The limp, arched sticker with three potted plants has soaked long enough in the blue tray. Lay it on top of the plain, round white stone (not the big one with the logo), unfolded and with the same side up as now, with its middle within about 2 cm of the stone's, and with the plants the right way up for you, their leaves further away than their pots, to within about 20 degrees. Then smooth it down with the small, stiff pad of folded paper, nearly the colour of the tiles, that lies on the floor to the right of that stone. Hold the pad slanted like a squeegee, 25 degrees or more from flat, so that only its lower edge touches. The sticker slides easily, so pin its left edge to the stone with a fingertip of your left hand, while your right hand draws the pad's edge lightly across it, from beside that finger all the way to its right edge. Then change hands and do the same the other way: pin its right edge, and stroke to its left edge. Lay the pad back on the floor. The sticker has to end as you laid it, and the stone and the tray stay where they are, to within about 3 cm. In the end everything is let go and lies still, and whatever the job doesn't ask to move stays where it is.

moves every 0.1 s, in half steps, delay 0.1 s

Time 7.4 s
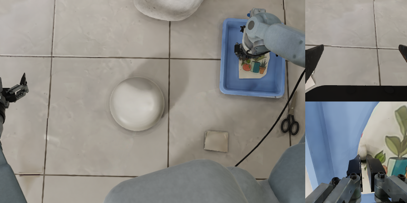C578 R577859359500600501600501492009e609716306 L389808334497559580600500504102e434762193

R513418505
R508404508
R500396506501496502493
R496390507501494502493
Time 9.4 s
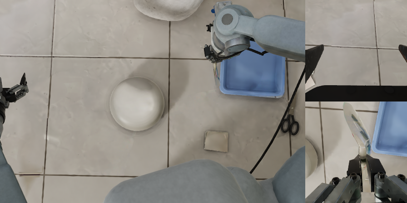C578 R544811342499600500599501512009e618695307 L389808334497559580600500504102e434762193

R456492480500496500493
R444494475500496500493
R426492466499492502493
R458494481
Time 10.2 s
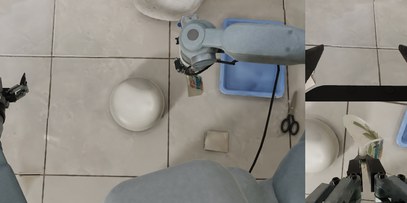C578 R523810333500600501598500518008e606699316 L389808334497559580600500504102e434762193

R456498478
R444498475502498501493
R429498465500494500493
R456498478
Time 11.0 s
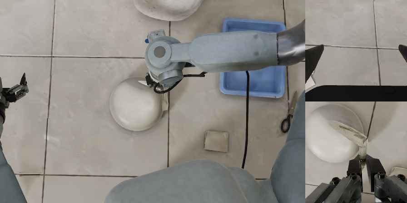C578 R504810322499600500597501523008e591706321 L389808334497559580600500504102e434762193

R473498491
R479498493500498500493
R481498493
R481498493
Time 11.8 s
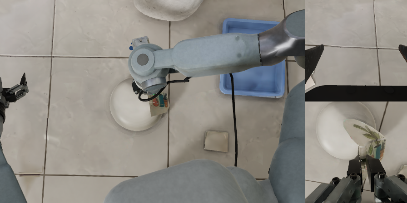C578 R495810318500600500597500525008e583709323 L389808334497559580600500504102e434762193

R491498496
R496498499
hold
hold
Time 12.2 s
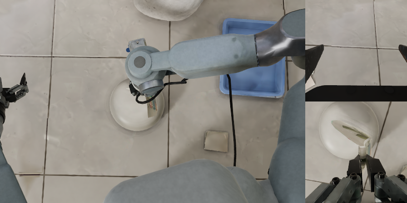C578 R494810317499600501597500525008e581709324 L389808334497559580600500504102e434762193

hold
hold
hold
hold
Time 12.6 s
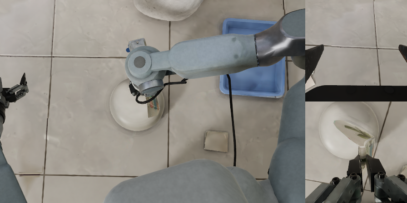C578 R494810317499600501597500525008e581709324 L389808334497559580600500504102e434762193

hold
hold
hold
hold
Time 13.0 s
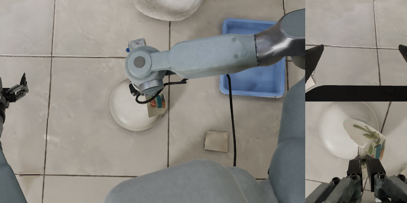C578 R494810317500600501597500525008e581709324 L389808334497559580600500504102e434762193

hold
hold
hold
hold
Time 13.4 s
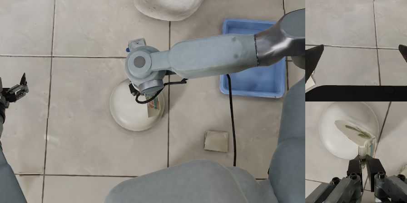C578 R494810317500600501597500525008e581709324 L389808334497559580600500504102e434762193

hold
hold
hold
hold
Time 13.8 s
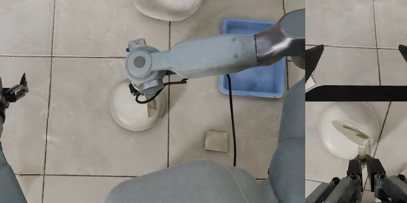C578 R494810317499600501597500525008e581709324 L389808334497559580600500504102e434762193

hold
hold
hold
hold
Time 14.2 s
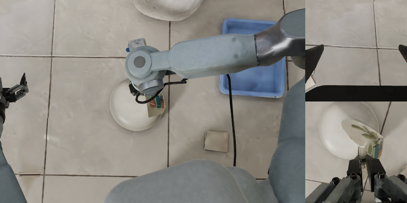C578 R494810317499600501597500525008e581709324 L389808334497559580600500504102e434762193

hold
hold
hold
hold
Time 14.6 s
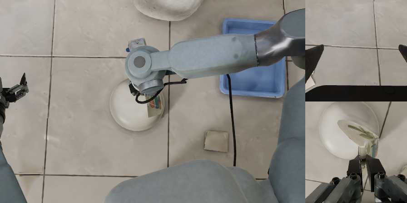C578 R494810317499600501597500525008e581709324 L389808334497559580600500504102e434762193

hold
hold
hold
hold
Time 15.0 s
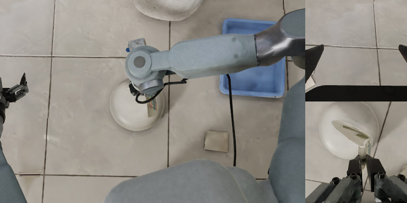C578 R494810317499600501597500525008e581709324 L389808334497559580600500504102e434762193

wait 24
R497528503
R494554507
R485568496
R473568491
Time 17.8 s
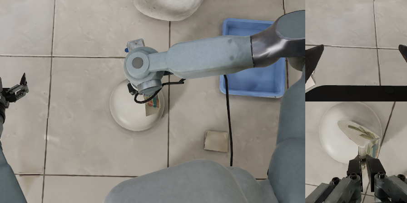C578 R492815319499600501597501525009e579711323 L389808334497559580600500504102e434762193

R480542491
R478540490
R462548488
R473536485e472532489
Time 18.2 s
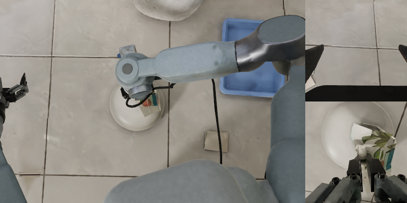C578 R484826317499600501597501526009e571718322 L389808334497559580600500504102e434762193

R483536487e479532486
R473538491
R474532487
R482528491
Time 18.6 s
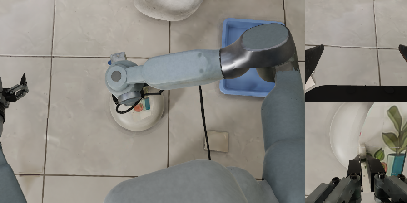C578 R480831315499600501597501525009e565723320 L389808334497559580600500504102e434762193

R486528492
R486526490
R489522493
R491518494
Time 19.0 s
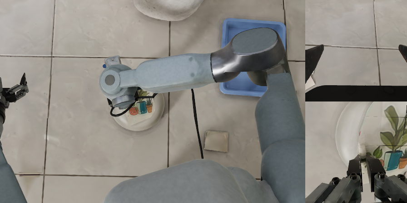C578 R476836314499600501597500525009e560725319 L389808334497559580600500504102e434762193

R494516492
R495516495
R493516494
R493516494e495518488
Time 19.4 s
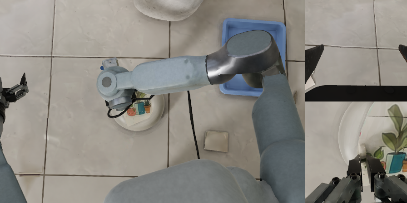C578 R474838313499600501597500525009e558727318 L389808334497559580600500504102e434762193

R497512495e499516489
R500506494498500499514
R499502498498500499513
R501502498500500500510
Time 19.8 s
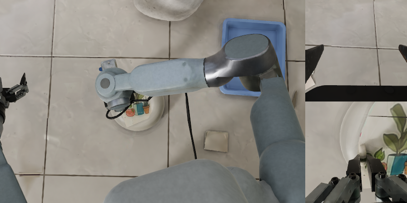C578 R473840313499600501597500525014e557729317 L389808334497559580600500504102e434762193

hold
R503502497
R503502497
hold
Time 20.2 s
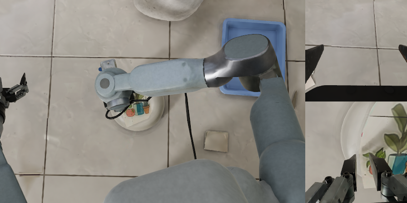C578 R473840313499600501597500525020e557729317 L389808334497559580600500504102e434762193

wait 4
R500474500
R502450499
R511448499504492507500 L518506496500508500494
R526458494507486512500 L536510491500516500494
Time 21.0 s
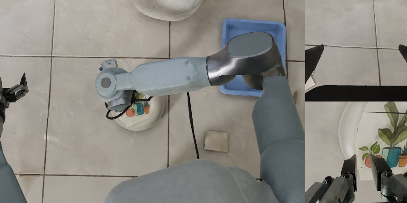C578 R475833313498600502596501527020e563726318 L391808334498559581600500502100e433761192

R550480482511480515511 L555520481500524500484
R558490476512474518511 L566526478501530498487
R546496475508482510507 L546522483499522498491
R544496474508482510508 L544522483498522499486
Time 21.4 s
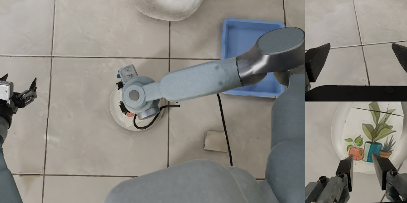C578 R484831310489599509592507539029e576723318 L400810332512558581599500486086e430759189

R547494477511476515507 L560520483500528500488
R553500479508482510505e576490478 L552522483500522500491
R548498475507482512508e575492474 L552524483501522498485
R551496472510478517507 L561526479501528498487
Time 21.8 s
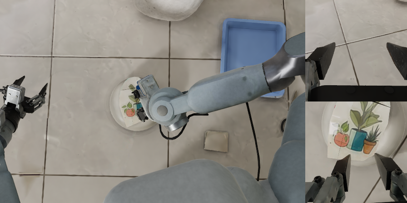C578 R494830307476596515583513554038e592719315 L412814329527557578594500467069e426757188

R552502474506484510505 L548522482498522499492
R551504472506484510508 L549518486500524500486
R551500480512478516507 L562516485502530501487
R554506477508482508505 L547518485500522500491
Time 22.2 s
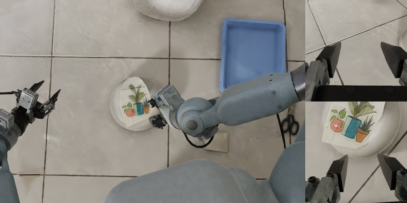C578 R505830304464591518573516567048e606714309 L424818325542557571586500449051e423756188

R550508474506482510508 L549518486500522500486
R551506478511478515507e565474455 L560520485500530500488
R556512482508486508505e554480460 L549518488501524498492
R556516477506486510509 L545518487501522498486
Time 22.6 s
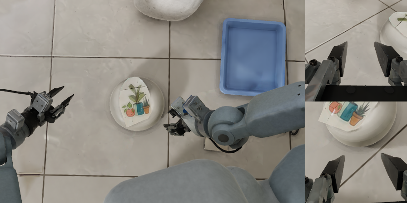C578 R515832299454587518562516577055e618709302 L435821322554556563576499435038e420756191

R559514480511480515508 L556520482500526500487
R569522483508484508506 L551516488500524500491
R565526482508484508510 L551516488500524500485
R562524485513480512508 L555518486502526501487
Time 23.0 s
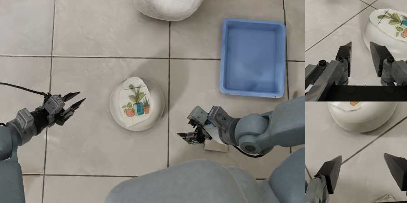C578 R524833296442579517548517586065e626705296 L446824319564556553564500423022e419756196

R566528484509484506506 L551516486502524499492
R567530482508484508509e520498472 L549518488501522498491
R566528486513480514508e517504474 L551520488500524500492
R568532487510484509506 L546516491500522500500
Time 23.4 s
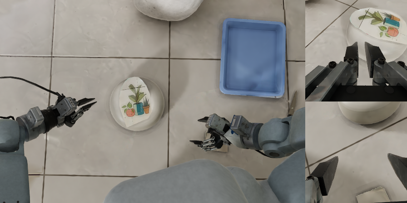C578 R534836292433573515536514592075e629704292 L455827316572555543551500414008e419757201

R565532488511484507509 L538516496500516500496
R566530484512480511508 L538520497500514500500
R562532483508482508506 L534518496501512498500
R555542487509484506507 L531516502501510498500e494498523
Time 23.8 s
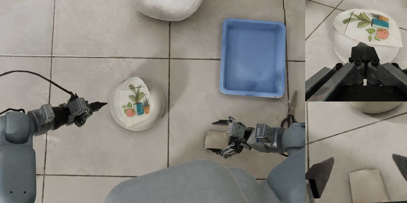C578 R546841288425566511523509597085e630707289 L463831315577554534540500408000e419758206

R544544491510484509505e489544487 L527518501500508500500e493498521
R542544490509486506500e492546481 L525518500499508502500
R533534498507490504500 L518514501
R518530501505492503500 L518510503500504500500
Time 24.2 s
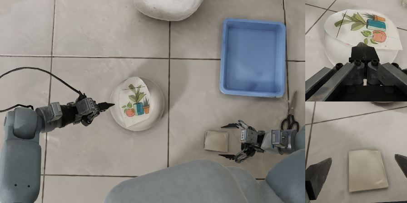C578 R554848285420560507512504599090e628714286 L468834315579554530535500406000e419758211

R512528503503494503500 L516512502500506500500
R509526504503498503500 L516510502
R506520508 L512508503
R504516507503500503500 L510506501500504500500
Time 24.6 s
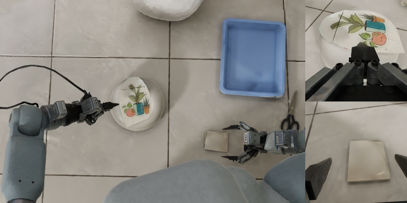C578 R556853284419558504507503600090e629720279 L472836315579554527533500405000e421759213

R503516505e509528442 L510506501e493496513
R508516510504500501500 L510506503e491496512
R506516508 L509508498500504500500
R504510509e499520463 L504504499
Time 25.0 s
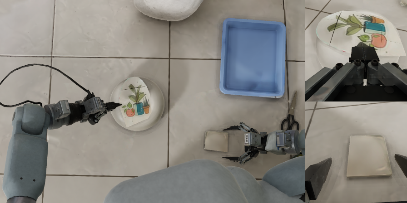C578 R557856284418557503504501600090e631724269 L474837315580554526531500405000e420758214

R500504506e501514471
R502502507
R501502504
hold
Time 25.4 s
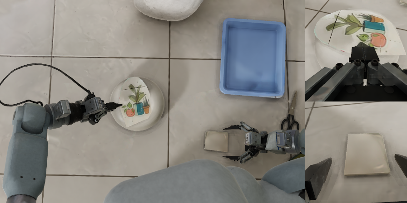C578 R557856285418557503505501600090e631726265 L474838315580554525530500405000e420758215

R499504502
hold
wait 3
R503502503499506502500
R507502506499512502500
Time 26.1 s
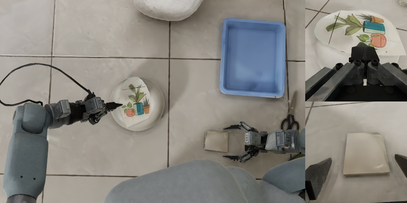C578 R557857285418557504506501600090e631726265 L474837315580554525530500405000e420758215

R505508503500508500500
R502512501
R499512504
R501510502
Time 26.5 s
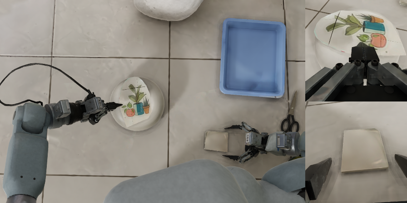C578 R558858286418557508510501600090e630728263 L474837315580554525530500405000e420758215

R501510502
R499508502
R499506502
R500506500e495512480
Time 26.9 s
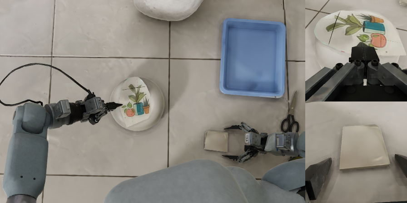C578 R558861286418557508510501600090e629731260 L474837315580554525530500405000e420758215

R500506500e495512478
R502508501
R500500500
R500500500500500500500
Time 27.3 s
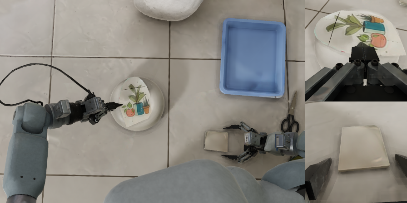C578 R558861286417556508510500600090e629732257 L474837315580554525530500405000e420758215

hold
hold
R500498500
R500494500
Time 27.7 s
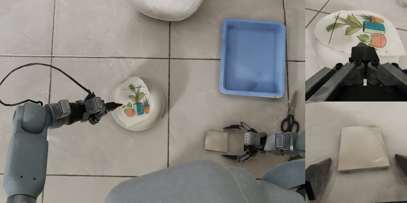C578 R558861286417556508510500600090e629732257 L474837315580554525530500405000e420758215

R500496500500500500460
R500496500500500500460
R500498500500500500460
R504500501500500500460
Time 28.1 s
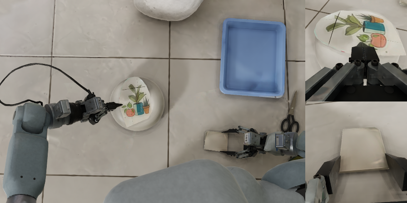C578 R557860286417555508510501600063e629732257 L474837315580554525530500405000e420758215

R504502501500500500460
R502502501500500500460
hold
hold
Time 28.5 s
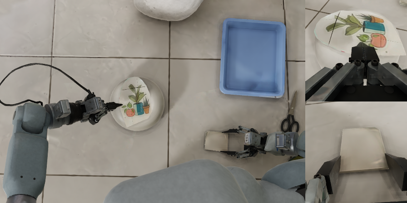C578 R557860286417555508510501600063e630731257 L474837315580554525530500405000e420758215

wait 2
R499474502
R499446502
R483428508502494492490
R462426511505486483490
R442416518505480481490e534420519
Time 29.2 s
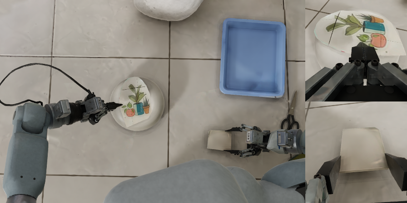C578 R558852287422562506507500600063e635721259 L474837315580554525530500405000e420758215

R433416520506478479490e525430521
R430418523506478477490
R430420523506476477490
R424428530508476477490
